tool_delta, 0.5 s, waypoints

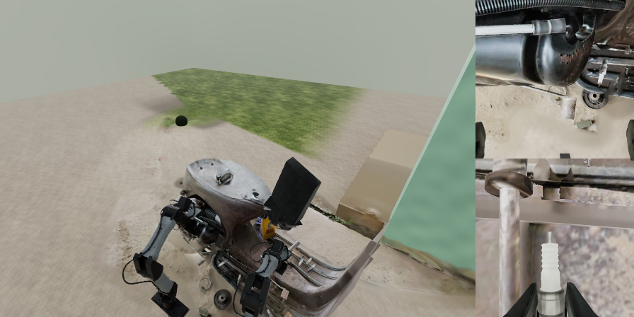R 241 1171 755, 34 88 35, 71 1 -70, 20. L -247 964 859, 28 88 39, 82 -1 -57, 98. Camera 1273, 0 51 86, 100 0 0

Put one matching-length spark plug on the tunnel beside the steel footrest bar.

R494506515499497500486 L500500500500500500500
